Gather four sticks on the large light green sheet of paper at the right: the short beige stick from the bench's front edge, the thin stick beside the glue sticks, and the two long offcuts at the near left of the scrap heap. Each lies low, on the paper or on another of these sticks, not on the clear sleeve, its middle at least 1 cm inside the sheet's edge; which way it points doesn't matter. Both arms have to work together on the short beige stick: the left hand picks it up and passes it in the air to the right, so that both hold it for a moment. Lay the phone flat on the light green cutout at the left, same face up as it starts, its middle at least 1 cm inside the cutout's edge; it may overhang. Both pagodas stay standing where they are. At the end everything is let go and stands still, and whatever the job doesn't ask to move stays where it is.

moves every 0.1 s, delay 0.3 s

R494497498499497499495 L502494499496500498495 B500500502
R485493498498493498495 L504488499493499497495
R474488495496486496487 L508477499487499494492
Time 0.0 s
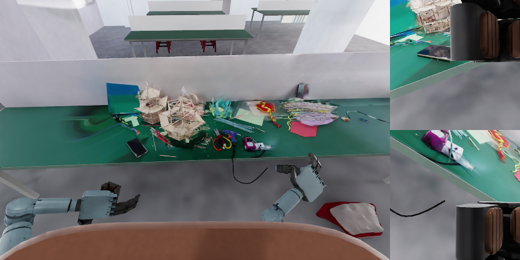C544 R609659352477573565403489478145e601625256 L405676328466548581594511533147e388629248 E500545

R466483492494480494488 L512468498481499491493
R462480489493478493484 L513462500480499490490
R460479488493478492487 L514460500479499489493
R459479489493477493483 L515460500478499489491
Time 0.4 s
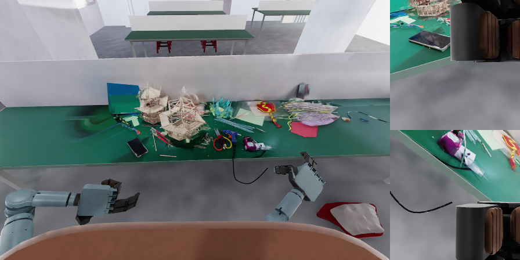C544 R602656350474578556406493466128e607625253 L408670326470565570594509532134e388628253 E500545

R459479489493477493487 L515460500478499489492
R459478489493477493483 L515460499478499489489e497485528
R458479489493477493487 L515460500478499489493e496485524
R459478489493477493483 L513464499479499490491
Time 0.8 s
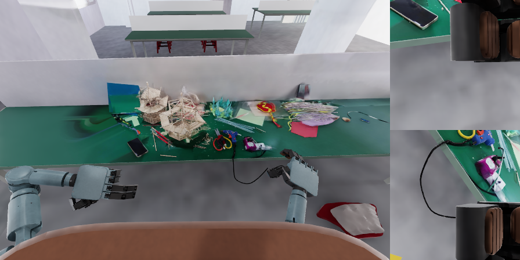C544 R586648345469588536422498437100e620622248 L415654324482589541595505531117e389623268 E500545

R458478489492477493488 L514465499480499490494
R458477489492477493483 L511475499486499492500
R458476489493477494487 L506484501492499495500e495497503
R458477488493477494482 L502493500496499498500e490500498
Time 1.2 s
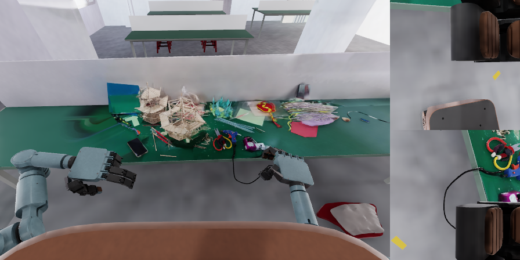C544 R569640340474595514447498415071e628618249 L422638323497600507595501532099e390617279 E500545

R457477488492478494487
R458477489493479494485
R459476490493479495489
R470482493495484496492
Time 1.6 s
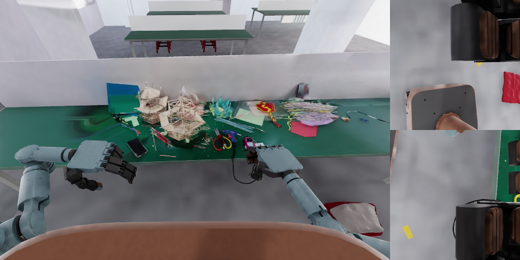C544 R553632335485599493477490403042e630615257 L424631323504600495594498533097e390615281 E500545

R479486496498490498500 Le490501496
R488493497499495500500 Le490500496
R494496499
R498498500
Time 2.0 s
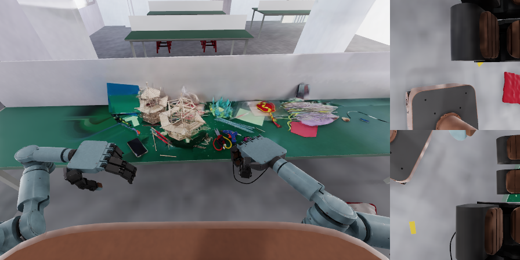C544 R540625331496598483500483402026e627611270 L424631323504600495594498533097e390615281 E500545

R498498500
R497499499
R497499499
hold
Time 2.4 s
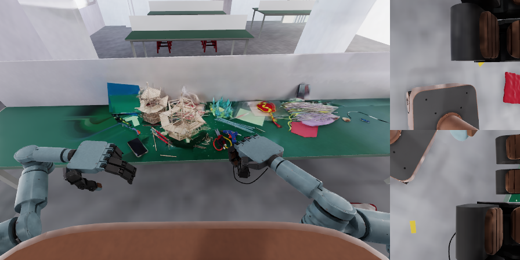C544 R538624331498598481504481402025e626609273 L424631323503600495594498533097e388616280 E500545

hold
hold
B505499499
B510499498
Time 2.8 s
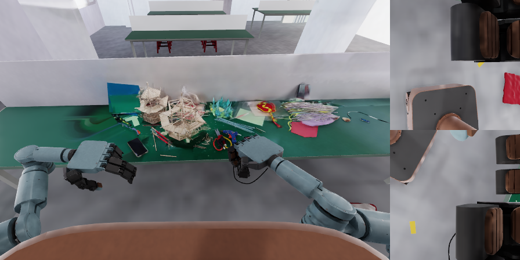C544 R538624331498598481504481402025e626609273 L424631323504600496594498533097e387616280 E500545

B515499497
B518498496
B519498496
B519497496
B519497496
B519498496
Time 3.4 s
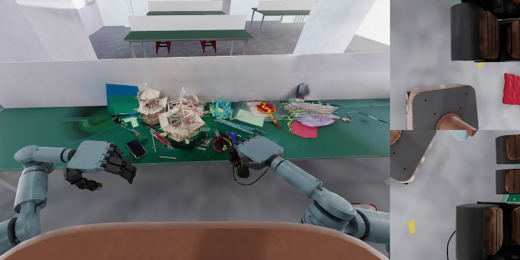C544 R536627331498598481504481402025e624612272 L422634323504600496594498533097e385618280 E500545

B519498496
B519498496
B519498496
B518497496
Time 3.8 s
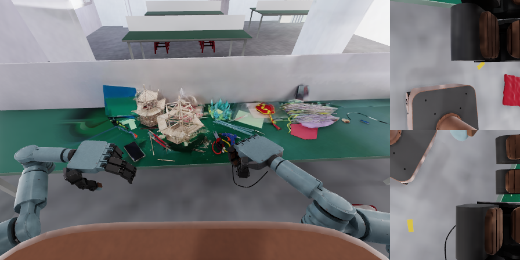C544 R539624329498598481504481402025e628609271 L426631321504600496594498534097e389615278 E500545

B518497496
B518497496
B519498496
B519498496
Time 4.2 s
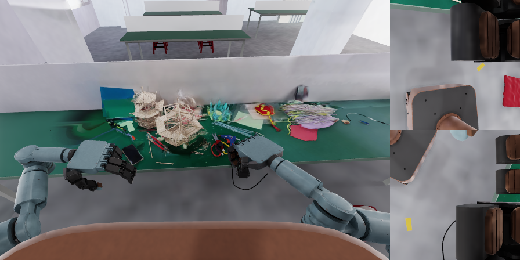C544 R538624327498598481505481402025e627610270 L425631319504600496594498534097e388616275 E500545

B519498496
B519498496
B519498496
B518498496
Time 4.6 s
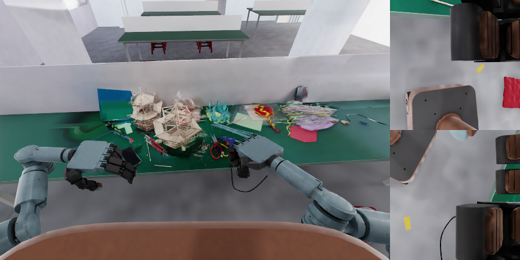C545 R543627330498598481503481402025e631613271 L430634323504600496595498532097e392619281 E500545

B518498496
B518497497
B519497496
B519497496
